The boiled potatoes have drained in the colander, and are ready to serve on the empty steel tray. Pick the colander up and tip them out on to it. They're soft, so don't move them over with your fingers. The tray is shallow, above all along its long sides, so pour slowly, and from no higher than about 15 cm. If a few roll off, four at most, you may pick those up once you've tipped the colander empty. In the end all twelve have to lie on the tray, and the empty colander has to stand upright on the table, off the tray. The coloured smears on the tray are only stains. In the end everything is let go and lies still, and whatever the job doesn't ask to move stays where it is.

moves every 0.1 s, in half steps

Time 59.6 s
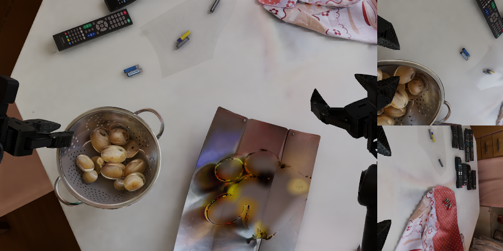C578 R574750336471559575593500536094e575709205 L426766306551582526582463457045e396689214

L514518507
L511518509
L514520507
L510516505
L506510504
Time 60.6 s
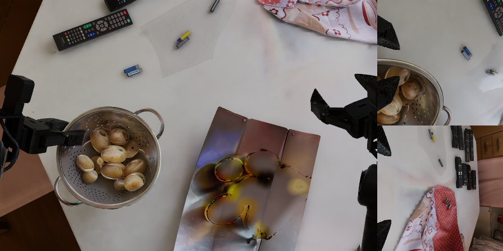C578 R574750336471559575593500536094e575709205 L431773308551582526582463457045e400692217

hold
hold
hold
hold
L500500502500500500460
L500500500500500500460
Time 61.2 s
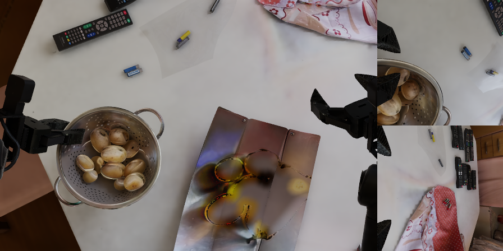C578 R574750336471559575593500536094e575709205 L431773308551582526582463457025e400692217

L500500500500500500466
L500500500500500500485
L500500500498500500490
L500500500498500500490
L500500500500500500490
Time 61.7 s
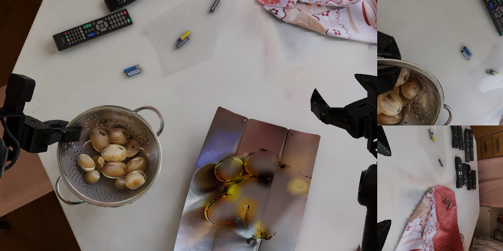C578 R574750336471559575593500536094e575709205 L431773308551582525582463457011e400692217

L500486498
L500474498
L510456501502504500490
L522444505506506500490
L548440505510514499490
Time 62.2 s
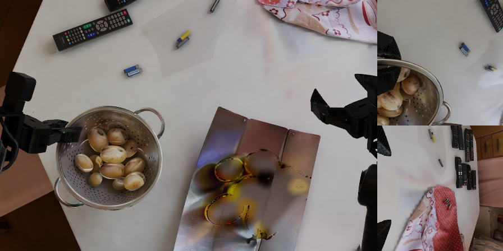C578 R574750336471559575593500536094e575709205 L433766307549583525582465454011e399691216

L574440502514520495490
L582452498514522495490
L578462496512522497490
L570468498512522499490
L570466500514522499490
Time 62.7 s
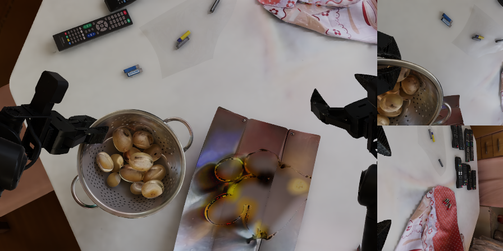C578 R574750336471559575593500536094e575709205 L450758306554581524572471437011e399691216

L574464500514522499490
L574466500512520497490
L574466502512520497490
L576466500514522497490
L574466500514522497490
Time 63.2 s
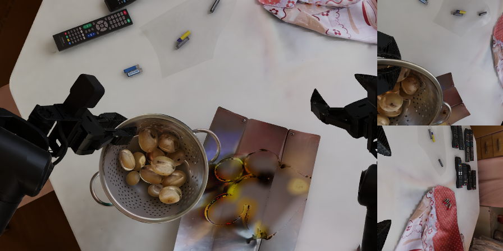C578 R574750336471559575593500536094e575709205 L467752305558579522559478423011e401692218

L576466498512522497490
L578466498514522499490
L576468498514522497490
L576472498514522497490
L576474498514522499490
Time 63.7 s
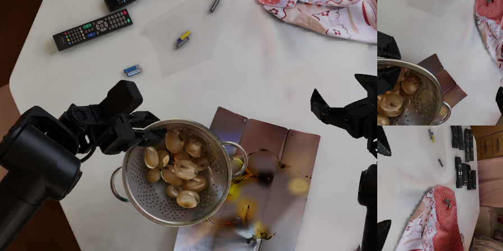C578 R574750336471559575593500536094e575709205 L484748304561577520545487412011e404692223

L576474496512522499490
L578478496512522497490
L580482498514524497490
L576484496512522499490
L574486496512522499490
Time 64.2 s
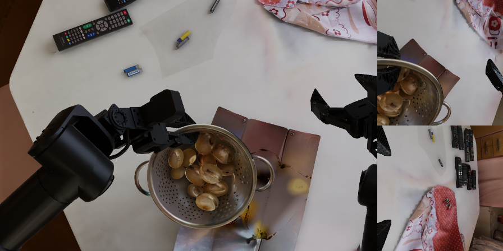C578 R574750336471559575593500536094e575709205 L502746302563576516528497404011e409693230

L578486498514522497490
L576488496514522499490
L576490496512522499490
L578490496512522499490
L574490496512522499490
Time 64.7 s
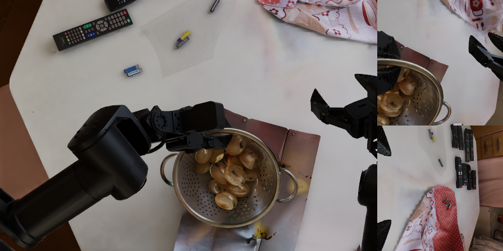C578 R574750336471559575593500536094e575709205 L520746301565575512509507401011e417693237

L574490496514522497490
L576490498514522499490
L574490496512522499490
L570488496512520497490
L558490499510516499490
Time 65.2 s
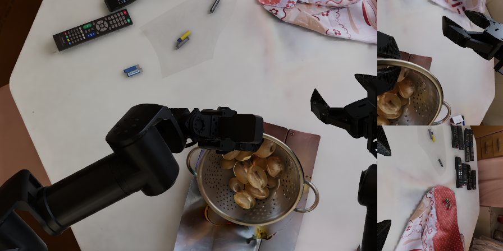C578 R574750336471559575593500536094e575709205 L536746299567574507492517402011e426692243

L548490499508514500490
L542488500508512498490
L530490502506508498490
L526490501506508500490
L526488503506508500490
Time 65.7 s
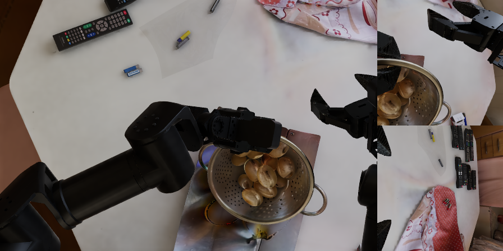C578 R574750336471559575593500536094e575709205 L543747299567574505484522404011e432691246

L526486501504506498490
L522486501504506498490
L522488501504506498490
L522488503504506498490
L520488501504506498490e505486516
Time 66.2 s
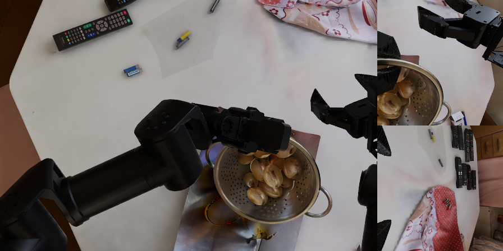C578 R574750336471559575593500536094e575709205 L547747299567574504480523405011e434690248

L512488501e499486514
L506486504
L504488506
L506488504
L508488502
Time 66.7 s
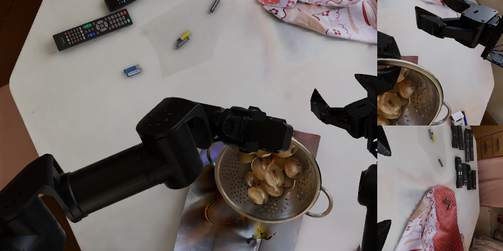C578 R574750336471559575593500536094e575709205 L548746299567574504479524405011e434689249

L506490502
L506492500
L504494500
L502496500
hold
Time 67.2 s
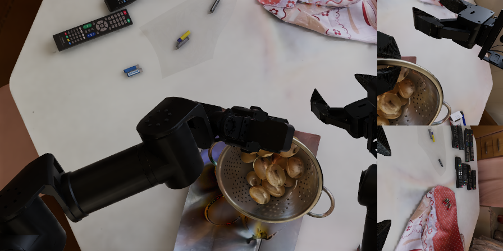C578 R574750336471559575593500536094e575709205 L549745299568573504479525405011e434689249

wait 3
L496500492504500498490
L491500484508500498490
L484504469510502495490
L482506459512502495490
L479508451514502493490
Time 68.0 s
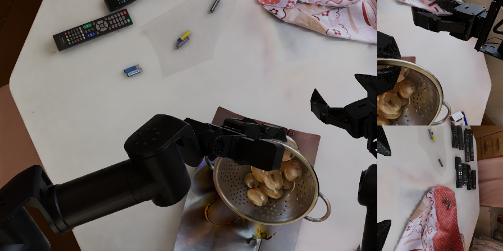C578 R574750336471559575593500536094e575709205 L546744294571569511480535408011e427691244

L481506449514504493490
L479506449514504493490
L479504453514504493490
L482500455514502493490
L484496459516502493490
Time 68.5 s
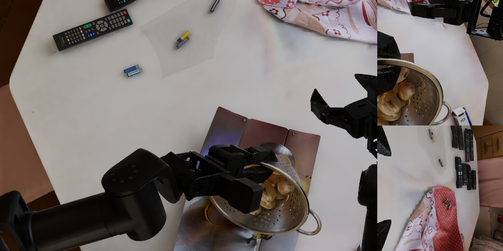C578 R574750336471559575593500536094e575709205 L541743284576563519481548415011e415693234

L486490461516502491490
L486488465516502491490
L488486467516502491490
L488486467516500491490
L488488469514500493490
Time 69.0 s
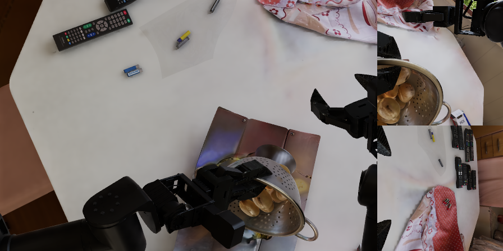C578 R574750336471559575593500536094e575709205 L537739277580553528486562423011e407693226

L490490470514502493490
L495490480514502493490
L495496484510500493490
L497498490510500493490
L497498490510502495490
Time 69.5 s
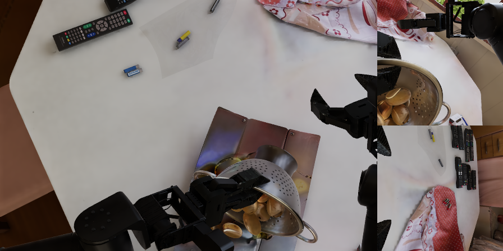C578 R574750336471559575593500536094e575709205 L536736274584545532489571430011e403692222

L496500494510500495490
L496502496510500495490
L496504494510500495490
L496504494510500495490
L496504496510500495490
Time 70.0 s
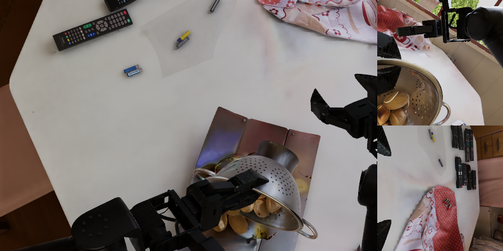C578 R574750336471559575593500536094e575709205 L535735274586537536493577437011e401691220

L498504498510500495490
L498504502510500495490
L500504504510500495490
L500504506510500497490
L500504506510500497490
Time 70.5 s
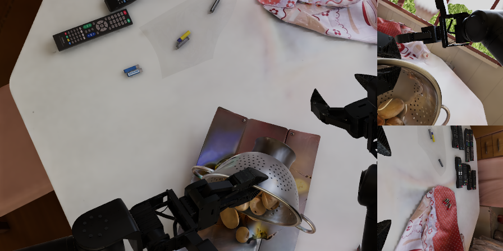C578 R574750336471559575593500536094e575709205 L535735276587530539497583444011e401692220

L502502506510502495490
L502502506510502493490
L500500508512500495490
L500500508512500495490
L502498506512500495490
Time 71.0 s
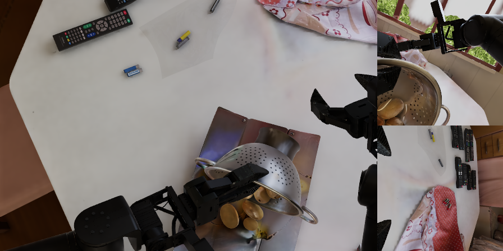C578 R574750336471559575593500536094e575709205 L535734279588522542501588452011e402692220

L502498504512500495490
L502498504510500493490
L502498504510500493490
L500498504512500495490
L500498504512500495490
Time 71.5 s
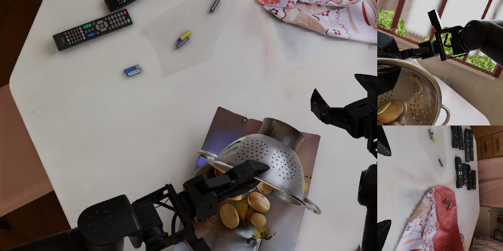C578 R574750336471559575593500536094e575709205 L536732281589512544506592461011e403693221

L500498500514502495490
L498496496514502493490
L494500492514500493490
L493504486514500493490
L493506482514500495490
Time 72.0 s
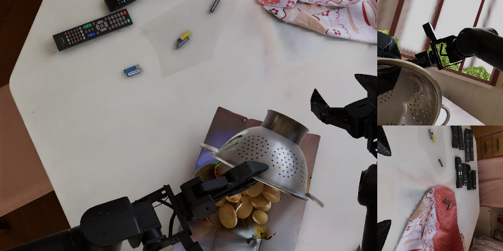C578 R574750336471559575593500536094e575709205 L535729281590500544513596474011e404693221

L491506482512500495490
L491508488510500495490
L493510488508500498490
L497510490
L500510492
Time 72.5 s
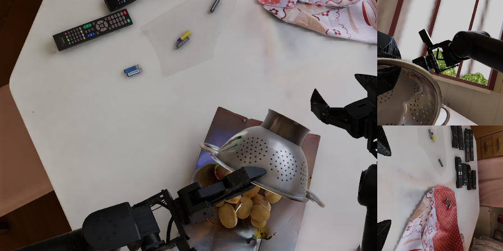C578 R574750336471559575593500536094e575709205 L534728279590493544517597481011e404694220

L498510496
L498510496
L498508496
L498504498
hold
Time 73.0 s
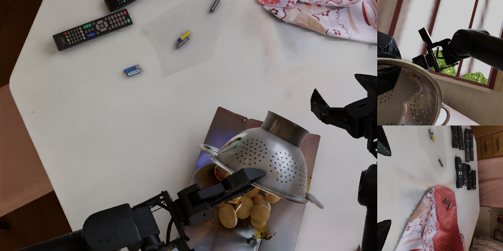C578 R574750336471559575593500536094e575709205 L534729278590494544516597481011e404694219

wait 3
L498488502498500500490
L494476502496498500490
L483464511490496501490
L471462516484496503490
L455470522476492503490
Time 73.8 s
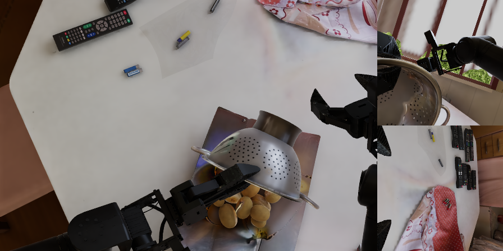C578 R574750336471559575593500536094e575709205 L529724280588501547515595471011e398690217

L445476527470490504490
L441486527468490504490
L441492527468490504490
L441502529468490506490
L441506529468490506490
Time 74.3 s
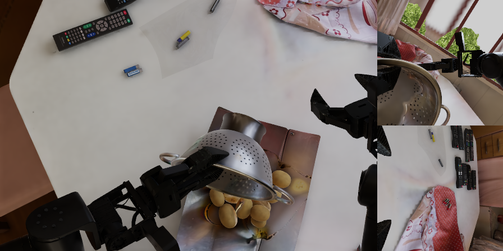C578 R574750336471559575593500536094e575709205 L513725287583521552514581444011e389681214

L441512529468490506490
L441518527468490506490
L441524529468490504490
L441526529468490504490
L463514520482494503490
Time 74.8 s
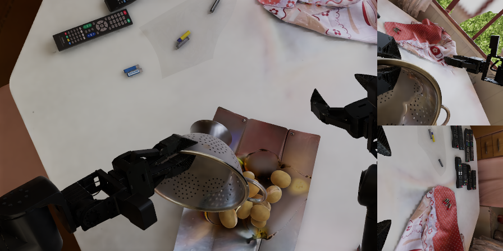C578 R574750336471559575593500536094e575709205 L499731293577540550517562424011e384674212

L463514522482494505490
L453526523470492504490
L461516522482494503490e498496496
L461514522482494503490e498498498
L453528521470492504490
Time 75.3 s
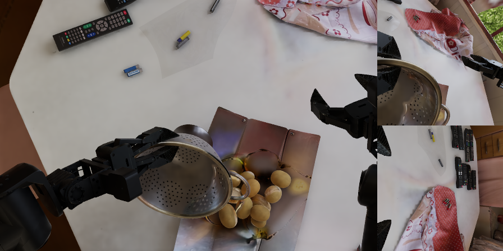C578 R574750336471559575593500536094e575709205 L489738297573553543520544413011e383672213

L463518520482494505490
L461512524482494503490
L453524521470492504490
L461518524482492505490
L467512524482494503490
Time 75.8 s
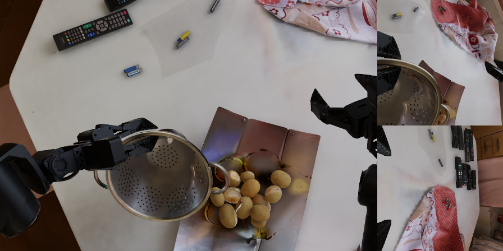C578 R574750336471559575593500536094e575709205 L478744301568564536524527407011e383671216

L457524520470492502490
L463516524482492503490
L463512526482492503490
L455524520470492502490
L463516522482494503490
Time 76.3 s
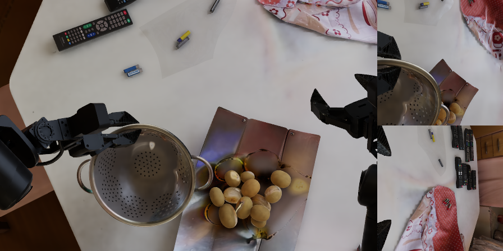C578 R574750336471559575593500536094e575709205 L467751305563573525530507405011e385671221

L463512524482494503490
L455524520470492502490
L463516522480492503490
L467514522480494503490
L459524518470492502490e530514540
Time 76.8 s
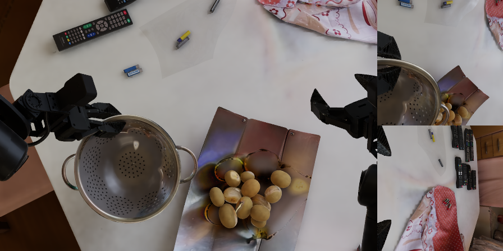C578 R574750336471559575593500536094e575709205 L457757309560579512536487407011e389672229

L465518520480492501490e523510527
L465516522480492501490
L457524520470492504490
L465516518480494503490
L475516515486494501490
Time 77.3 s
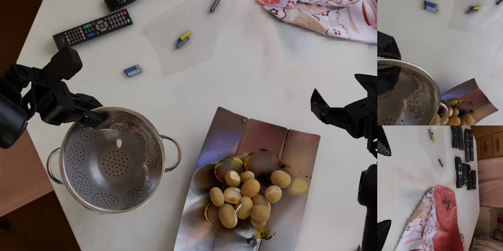C578 R574750336471559575593500536094e575709205 L448762314557582500542471414011e397674238

L475526511484494501490
L478528509486496501490
L488522507490498501490
L492520504494498500490
L492522500
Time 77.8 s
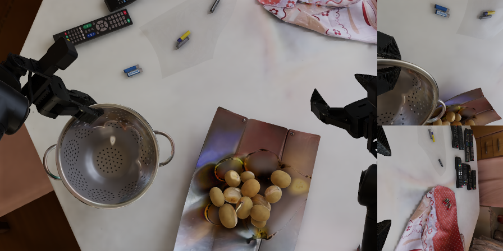C578 R574750336471559575593500536094e575709205 L444768317556582496545465418011e404675245

L494520494496500500490
L496520492
L498520494
L498520494
L500520492
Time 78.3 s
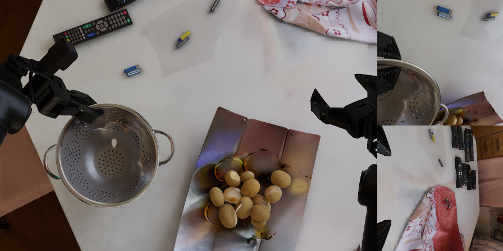C578 R574750336471559575593500536094e575709205 L443771318556582495545465418011e407676246

L499516490
L497510488
L497508488
L497508488
L497508490
L497508490
L497506490
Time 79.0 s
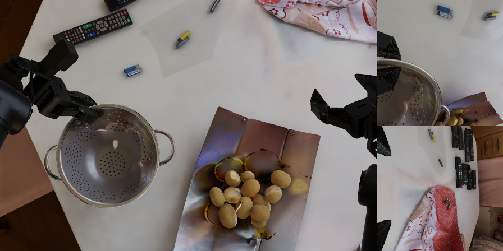C578 R574750336471559575593500536094e575709205 L443772317556582495545464418011e408676246

L497506490
L498506492496500500538
L498506494496498500538
L502500500498498500531
L502496502500500500513
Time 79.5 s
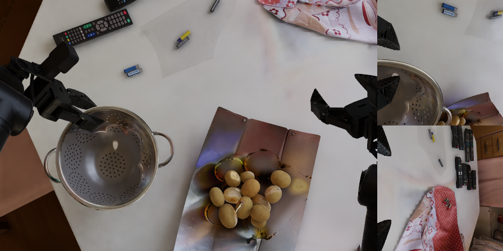C578 R574750336471559575593500536094e575709205 L443774316556583493545463419045e408677246

L502496502
L500498502
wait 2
L490484503
L480470503
L466452506
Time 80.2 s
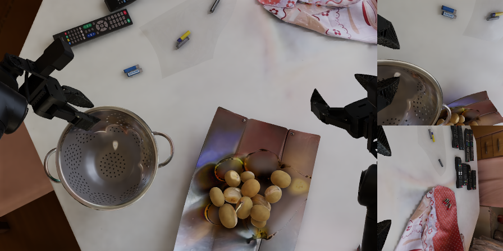C578 R574750336471559575593500536094e575709205 L440769316556583493545463419047e405675246

L462440506
L462428508
L464420506
L472428505
L480440507
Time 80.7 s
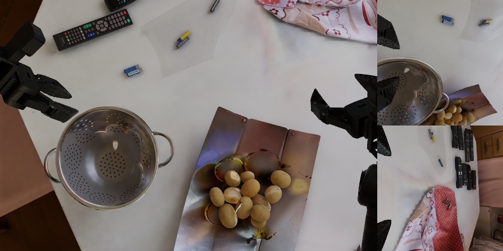C578 R574750336471559575593500536094e575709205 L432752317556583493545463419047e397667243

L492468502
L498490502
hold
hold
hold
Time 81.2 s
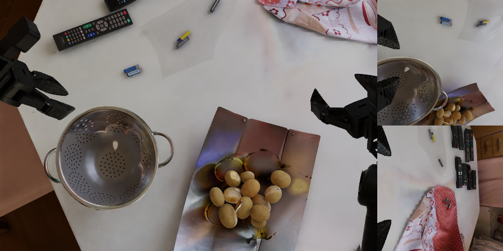C578 R574750336471559575593500536094e575709205 L431749317556583494545463419047e396666243

hold
hold
hold
hold
hold
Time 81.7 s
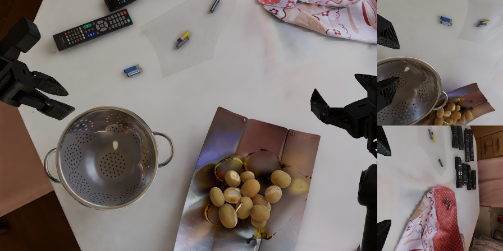C578 R574750336471559575593500536094e575709205 L431749317556583493545463419047e396666243

hold
hold
hold
hold
hold
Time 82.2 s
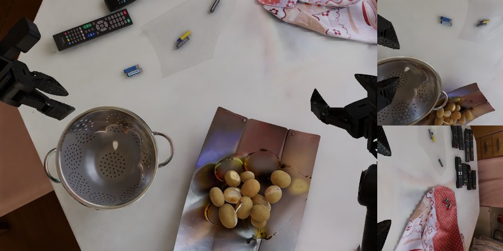C578 R574750336471559575593500536094e575709205 L431749317556583493545463419047e396666243

done
